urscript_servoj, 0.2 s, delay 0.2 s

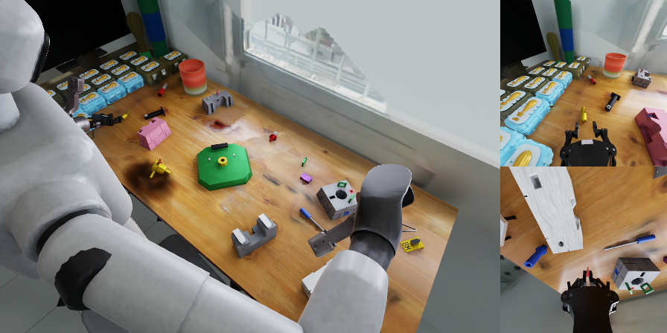R joints 57 68 -64 -78 -36 -53 63, 451 -464 66, 16 -6 -99, 43 90 2, 7. L joints 59 15 -31 -124 -40 13 8, 260 485 46, 80 35 -48, 40 -91 1, 37. Camera 49 -447 735, 45 43 -78, 69 -73 0
servoj([0.9965, 1.1820, -1.1120, -1.3543, -0.6325, -0.9185, 1.1051]) # right
rq_move(231) # right
servoj([1.0270, 0.2665, -0.5465, -2.1628, -0.7058, 0.2248, 0.1404]) # left
rq_move(123) # left

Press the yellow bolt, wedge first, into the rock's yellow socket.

rq_move(255) # right
servoj([1.0289, 0.2654, -0.5337, -2.1501, -0.6965, 0.2332, 0.1548]) # left
rq_move(121) # left
